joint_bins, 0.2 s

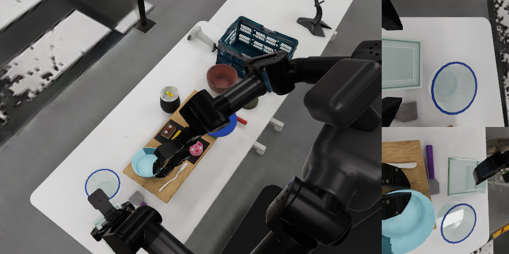R joints -61 -2 81 -76 -41 54 4, 475 191 136, 31 49 -82, 94 -28 19, 5. L joints -16 39 -4 -92 22 68 -20, 519 413 113, 52 -10 -85, -21 -98 -1, 102. Camera 91 552 1332, 28 -42 -86, -83 -55 0

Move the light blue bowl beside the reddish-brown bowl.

123 126 122 117 122 140 126 0 128 128 128 128 128 128 128 255
